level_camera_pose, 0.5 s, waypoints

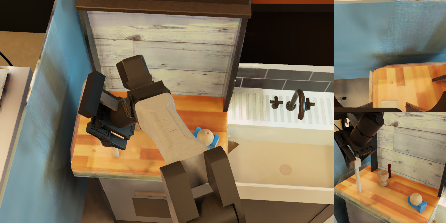R -132 884 432, -70 71 10, 14 0 99, 56. Camera 1017, 0 88 48, 100 0 0
R467721358430571510514500599056

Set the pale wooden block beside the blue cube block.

R467721358430571510514500599017
